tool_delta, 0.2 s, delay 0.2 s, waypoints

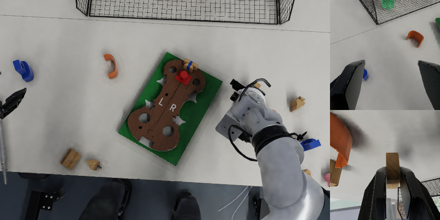R 194 768 213, 24 89 39, -82 -3 57, 14. L -304 651 205, 45 50 73, 85 1 -53, 59. Camera 823, 0 97 23, 100 0 0

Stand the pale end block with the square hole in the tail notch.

R524526467490523530486 L500500500500500500501
